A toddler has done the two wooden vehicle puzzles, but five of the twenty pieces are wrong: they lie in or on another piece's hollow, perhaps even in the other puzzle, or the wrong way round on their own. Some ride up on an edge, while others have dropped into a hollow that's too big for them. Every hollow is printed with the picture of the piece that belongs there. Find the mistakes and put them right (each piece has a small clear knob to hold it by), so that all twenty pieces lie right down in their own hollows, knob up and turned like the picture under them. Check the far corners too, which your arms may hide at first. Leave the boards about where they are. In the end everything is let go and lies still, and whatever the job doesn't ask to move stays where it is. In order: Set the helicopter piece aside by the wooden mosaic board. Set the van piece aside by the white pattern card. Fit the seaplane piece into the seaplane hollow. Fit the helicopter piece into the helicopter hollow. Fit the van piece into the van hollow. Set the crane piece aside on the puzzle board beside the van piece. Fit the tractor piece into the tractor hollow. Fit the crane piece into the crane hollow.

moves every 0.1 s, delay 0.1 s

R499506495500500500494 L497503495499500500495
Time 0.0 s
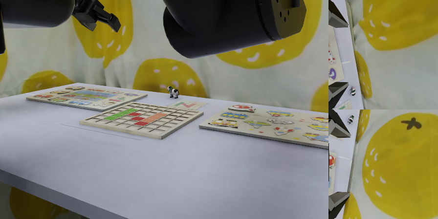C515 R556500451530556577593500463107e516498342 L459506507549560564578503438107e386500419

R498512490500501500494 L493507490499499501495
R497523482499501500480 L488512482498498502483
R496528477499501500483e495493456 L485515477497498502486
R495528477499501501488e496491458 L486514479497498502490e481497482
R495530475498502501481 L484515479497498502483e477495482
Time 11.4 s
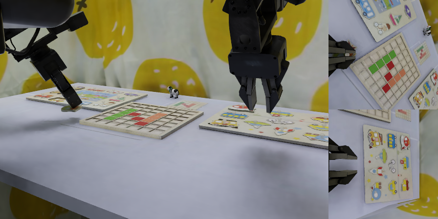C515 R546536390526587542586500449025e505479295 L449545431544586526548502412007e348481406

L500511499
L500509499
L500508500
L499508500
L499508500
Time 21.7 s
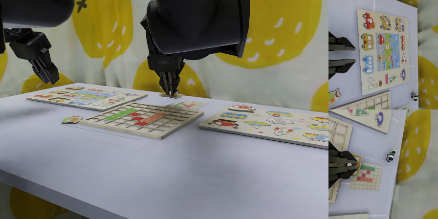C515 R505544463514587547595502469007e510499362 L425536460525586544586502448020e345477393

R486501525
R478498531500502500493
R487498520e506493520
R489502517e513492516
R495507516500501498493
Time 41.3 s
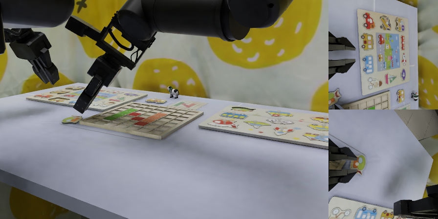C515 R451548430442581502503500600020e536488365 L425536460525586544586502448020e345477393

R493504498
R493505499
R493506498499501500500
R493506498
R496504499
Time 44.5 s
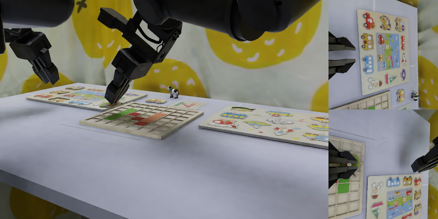C515 R471543435449582526547501588007e537489349 L425536460525586544586502448020e345477393

R524499504500512500494
R530498507500516501494
R525499505500512501494
R524499504500512500494
R530498507500516500494
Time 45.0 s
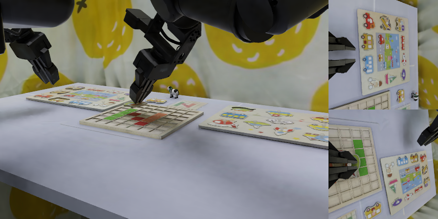C515 R485544438456582537566501575007e536490341 L425536460525586544586502448020e345477393

R524498505500513501494
R523498506501512501494
R530499507500516501494
R524499505500513501494
R524499505500513501494
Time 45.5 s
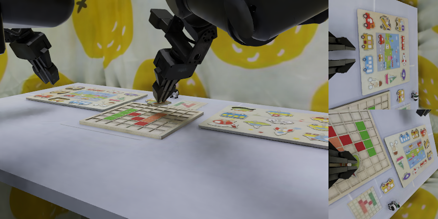C515 R499544441467582547582501557007e532491337 L425536460525586544586502448020e345477393

R530499507500516500493
R524499506500512500493
R523499505500512501493
R531499506500516501493
R524499505501513501493
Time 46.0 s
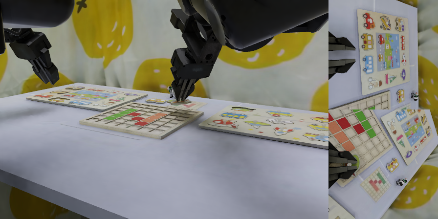C515 R513543443479582553593501536007e526494336 L425536460525586544586502448020e345477393

R524500505501513501493
R531500506500516500493
R525500505500512500493
R524499506500512501493
R531499507500516501493
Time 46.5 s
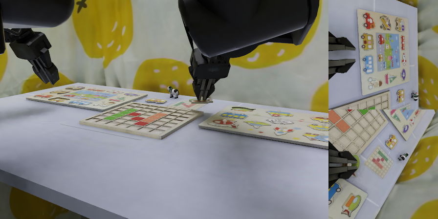C515 R526544446492582557599500514007e519497338 L425536460525586544586502448020e345477393

R525498506501513500493
R526497507501513500493
R532499507500516501493
R526498507501513501493
R522498506501511500493
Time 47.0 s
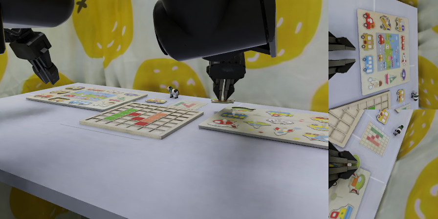C515 R540544448506582557599501489007e513499344 L425536460525586544586502448020e345477393

R522499505500511500493e497501513
R522498506501511500493e499500513
R517497505501508500493
R511502504501506501493
R509504504500505501493
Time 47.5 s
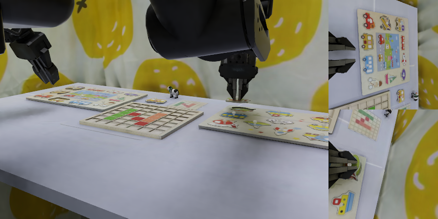C515 R549544450516581556596500472007e511500349 L425536460525586544586502448020e345477393

R508505503500504500493
R507503503501503500493e505499501
R506502502e507499499
R507503500
R503504502
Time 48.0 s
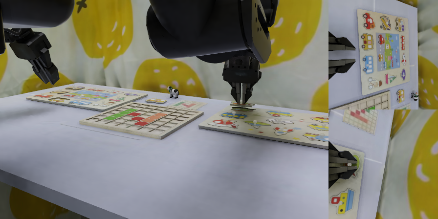C515 R552547451518582555595501468007e511500350 L425536460525586544586502448020e345477393

R501506501
R500503500
Re506499497
Re506499497
hold
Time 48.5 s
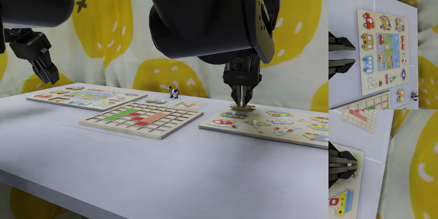C515 R552548451518581555595501467007e512499349 L425536460525586544586502448020e345477393

hold
hold
R500502500
R500504500
R500504499
R499503498e509498495
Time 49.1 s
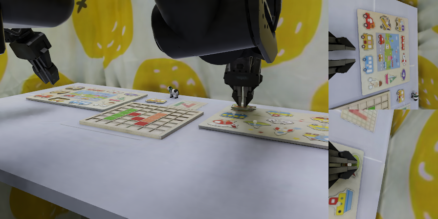C515 R553549451519581556595501467007e513499349 L425536460525586544586502448020e345477393

R500503499e511497494
R502503498
hold
R500501500
R500502500
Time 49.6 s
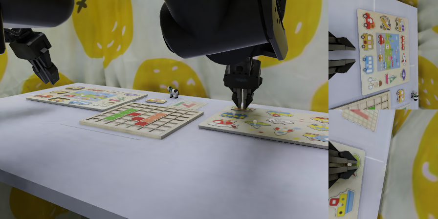C515 R553550451518581555595501467007e516499347 L425536460525586544586502448020e345477393

R500503500e508498496
R500502500e508498496
R501501499
hold
hold
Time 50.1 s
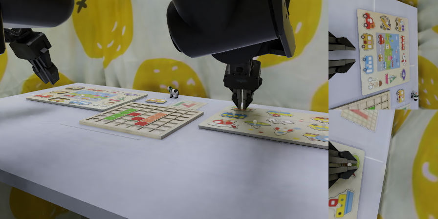C515 R553550451518581556595501468007e517498346 L425536460525586544586502448020e345477394

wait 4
R500501499500499500515
R500500499500499500515
R500495499500500500512 L509501502
R499489499 L519502504500498500500
R499484492501501500540e505498492 L531504506
R499484485500502500540e504498486 L538504506499498499500
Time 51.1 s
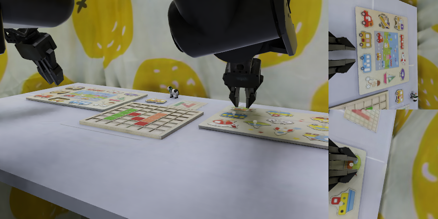C515 R552548450518582555595501468026e518498346 L430537461523586545587503450020e350482395

R502487478499502500540 L540504507500497499500
R501491487500501500540 L527502505
R501493481500503500540 L526502504
R498493471500504500531 L531504507500498500500
R497494464499504501516e491498470 L539504507
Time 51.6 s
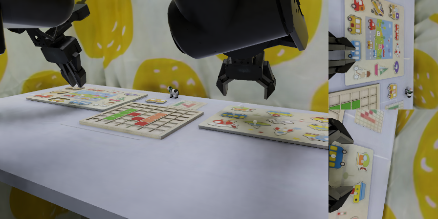C515 R552543440520583553594500465095e517498339 L444539464521586546588503453020e364493400

R497496475499503501505e499496477 L528502505500499499500
R501495474499503499500 L527502505500498499500
R499494469499503500500 L532505506e525509516
R498495462499504501500 L539505506500498499500e528509520
R500495475500503500500 L526503505
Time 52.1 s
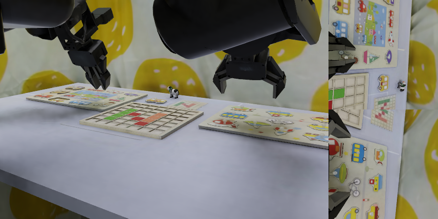C515 R550541425522584550592500460106e513496327 L460541467520586546590502457020e379499404

R498496474499503500500 L527502504500498500500
R497494469499504500500e495490472 L532504507
R497494463499504501500e494486466 L540504506499498499500e529504518
R502496473499503500500 L526503505e515501519
R500495476499503500500 L524503504500499500500
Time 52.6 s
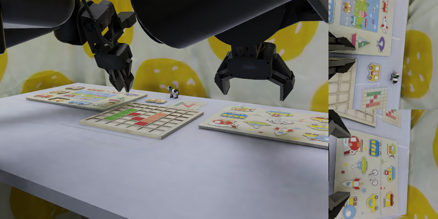C515 R549539410524585547589500455106e509492314 L474543469519587547592502460020e392502411

R498494476499503500500e497486476 L525504505
R498496475499503500500e500483473 L527502504500498499500
R501497478 L522502504e512498516
R499497482499502500500 L518502502e507498518
R499497489 L510502503
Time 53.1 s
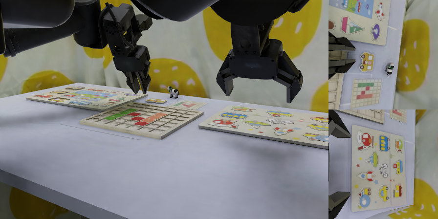C515 R548538399525586544587499451106e508486304 L485545471518587547593501463020e400502416

R500497492e505489487 L509501502501500500500
R500497493e509487485 L509501502
R502499490 L510500501500499500500e503497513
R500499492500501500500 L509500501e502497516
R500497494 L507501502
